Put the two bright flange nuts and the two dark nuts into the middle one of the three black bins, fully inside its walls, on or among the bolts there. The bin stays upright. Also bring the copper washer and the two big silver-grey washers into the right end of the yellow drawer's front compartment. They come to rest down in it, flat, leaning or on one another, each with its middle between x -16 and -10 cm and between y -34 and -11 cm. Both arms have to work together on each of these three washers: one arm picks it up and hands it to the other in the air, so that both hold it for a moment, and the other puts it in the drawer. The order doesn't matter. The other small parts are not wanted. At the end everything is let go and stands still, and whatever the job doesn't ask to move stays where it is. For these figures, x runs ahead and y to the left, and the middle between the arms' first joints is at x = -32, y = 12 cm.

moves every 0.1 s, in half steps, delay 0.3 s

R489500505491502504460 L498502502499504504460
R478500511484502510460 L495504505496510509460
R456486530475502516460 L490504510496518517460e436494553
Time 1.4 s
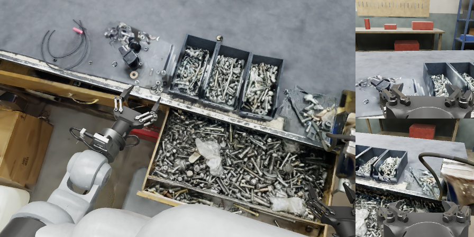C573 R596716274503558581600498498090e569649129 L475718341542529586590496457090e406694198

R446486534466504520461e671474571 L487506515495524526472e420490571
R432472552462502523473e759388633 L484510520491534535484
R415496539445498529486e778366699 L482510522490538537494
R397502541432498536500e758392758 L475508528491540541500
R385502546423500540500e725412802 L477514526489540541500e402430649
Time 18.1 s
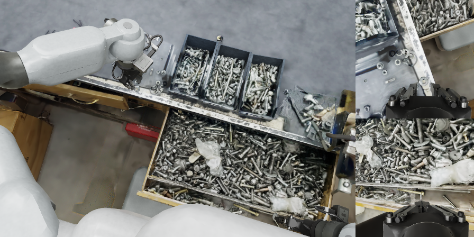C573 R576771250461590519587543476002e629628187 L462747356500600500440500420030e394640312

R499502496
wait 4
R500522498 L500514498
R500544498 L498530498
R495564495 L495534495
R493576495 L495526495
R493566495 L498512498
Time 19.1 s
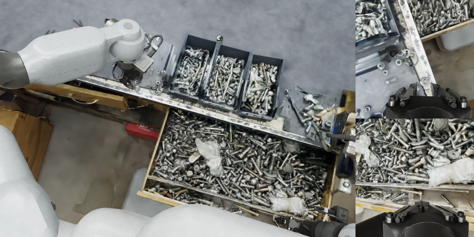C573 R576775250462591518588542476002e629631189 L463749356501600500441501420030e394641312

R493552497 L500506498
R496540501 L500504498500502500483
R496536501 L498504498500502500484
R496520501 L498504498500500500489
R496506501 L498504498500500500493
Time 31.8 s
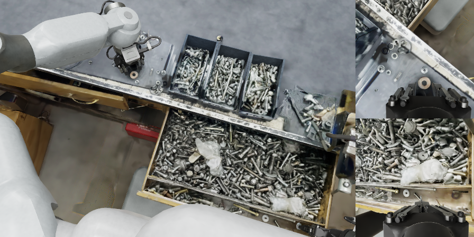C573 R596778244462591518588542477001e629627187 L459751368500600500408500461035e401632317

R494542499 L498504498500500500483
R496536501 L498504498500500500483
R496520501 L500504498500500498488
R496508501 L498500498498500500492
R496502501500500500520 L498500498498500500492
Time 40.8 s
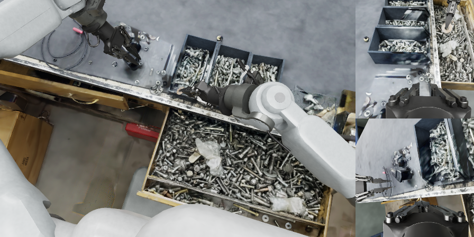C573 R503720335436567537559574467002e614670242 L463724367554582483480492402020e386629307

R577558387495494487499 L408520512495458515500
R577558387495494487499 L409520514496456517500e467512460
R578558389495496489499 L410520512493456516500e472514465
R579558386493496489499 L413518515495458515500
R584560387493496487499e521418420 L409520516495458515500
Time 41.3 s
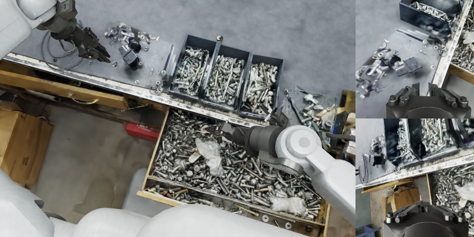C573 R521732309441574533568567470002e625660218 L438729371544590499522488403020e376628298

R587560393493496487499e515416427 L409520516495456515500
R592560396493494487499 L407520516496456517500
R595560401495494487499 L407520516496456517500
R599562402493496485499 L407520516495456515500
R602564404493496485499 L399520514494458518500
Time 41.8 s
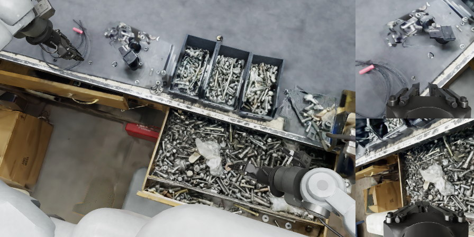C573 R540745284446580528575560472002e630643199 L415734376528595510560491420020e373627293

R603564412493496485499 L396520513494460520500
R605564411493496485499 L401520514494460520500
R603560418493496487499 L432532509495474515500e544474541
R599560419493496487499 L459542507498488511500
R582550435495496489499 L482542500499496504500
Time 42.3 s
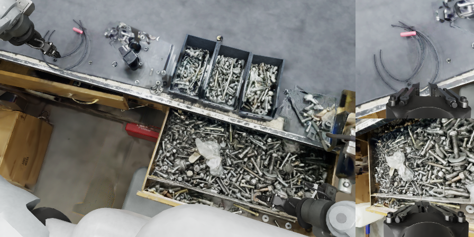C573 R564760263454586523583550475002e629630188 L394739380511598513587497451020e378618298

R564538445496498491499 L489534498
R540524467497498495499 L499514504e528490525
R523516476 L500504502e530480524
R510508490 L491500498
R505504493 L493502495
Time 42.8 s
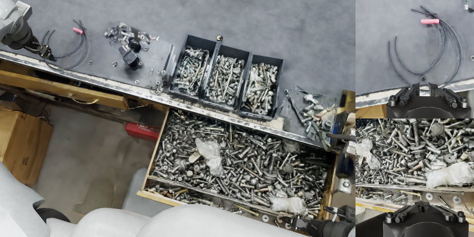C573 R582770249461590518587543477002e629625186 L390747382507599513590499455020e384617304

R501502496
R501502496
R501502496
R501502496
hold
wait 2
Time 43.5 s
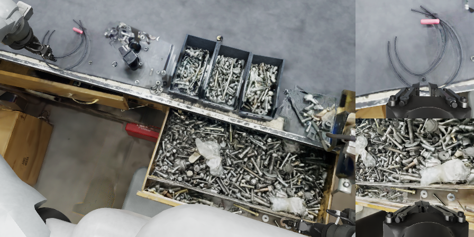C573 R583771248461590518588542477002e629626187 L389747381506599513589500455020e387616307

hold
R500522500 L501512506
R500544498 L505524511
R495566495 L504524509
R493576495 L502518508e528504523
R491568498 L501516504e529500520
R489552498 L493516497
R494540499 L493512495
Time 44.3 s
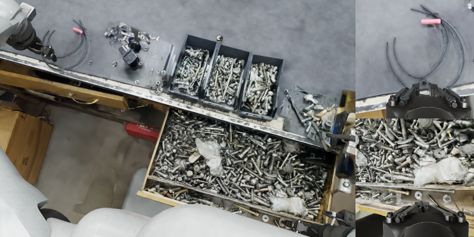C573 R584782247462591518588542477002e629633189 L390751384507599514590499455020e390618309

R496536499 L498506498
R496522501 L500504500500500500480e517494513
R494508501 L500504498500500500480e521492514
R498502500500500498519 L495502495498500502488
R498502500500500500519 L497502497498500500488
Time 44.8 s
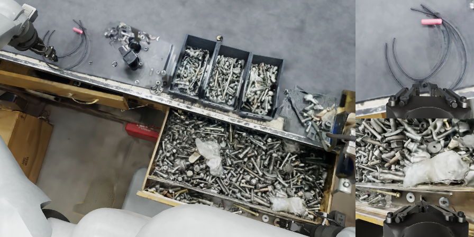C573 R583792247461590518588542477002e630641193 L390752384507599514590500456013e393618312

R494500501500500502515 L500502498500500500488
hold
hold
hold
hold
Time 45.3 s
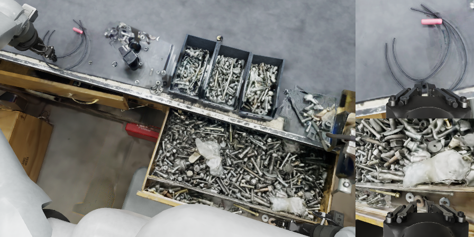C573 R583793247461590518588542477020e629642193 L389752384506599514589500455013e395617313

R502478500 L499478496
R506456499 L498454492
R512422499 L539444491
R517400504 L581450486502498498490
R520398506 L624464479501500494490
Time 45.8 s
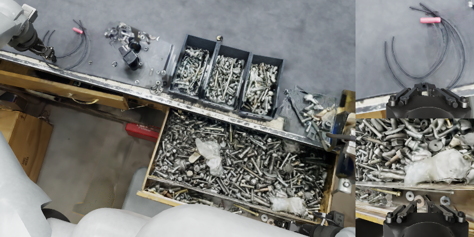C573 R583789246461590517588542477020e629638192 L389749382506599513589500455013e395613312

R520406506 L635472478503500493490e532448505
R515430505 L642476477503500493490e543450511
R511452506 L631478473
R505476505 L631478471501500496490
R501490506 L638474476503500493490
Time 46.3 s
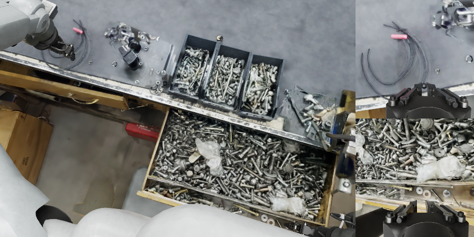C573 R586768245461591517588542476020e628623185 L416740378508599515590500457013e398601311

R499496506 L634476476e557468516
R499496506 L636476478501502496490e568468520
R499496506 L633474479503502495490
R499496506 L630476477
R499496504 L632476477501498496490
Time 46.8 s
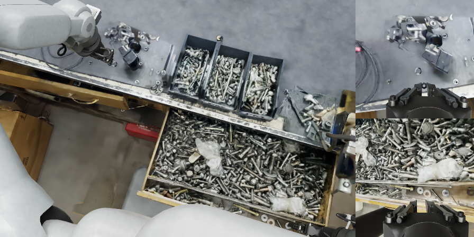C573 R586765245461591517588542476020e627619183 L449735371510598516591497458013e409594314

L635476478
L630482477503500495490
L632482477503500495490e543516517
L631488473501498496490e535530521
L638490476503498493490
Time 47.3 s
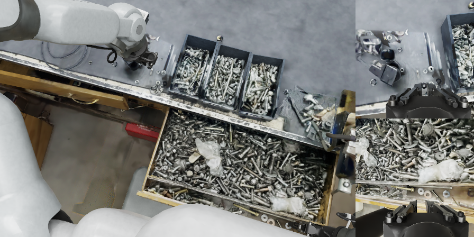C573 R586765246461590518588542477020e627619183 L482729366513597518591495459013e425591318

L636492478505498493490
L635494478503498493490e540556524
L632498477503498493490e531578528
L636500476502496491490
L598534482501498494490
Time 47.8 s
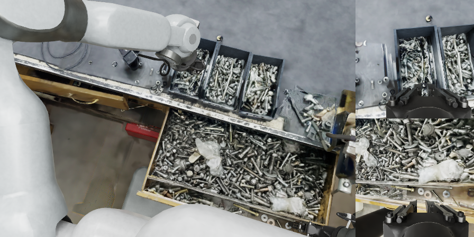C573 R586765246461590518588542477020e627619183 L515727359515597521592494461013e439598323

L556568492e522598518
L515578501e490610519
L511564495
L507544503
L503536503e486560501
